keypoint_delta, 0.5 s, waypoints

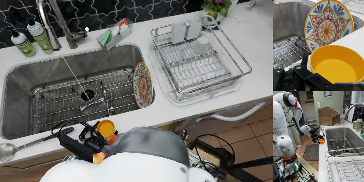R -133 727 216, 47 24 85, 88 -3 -47, 87. Camera 748, -1 88 47, 100 2 0

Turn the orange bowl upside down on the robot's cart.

R490502498535489484465495521
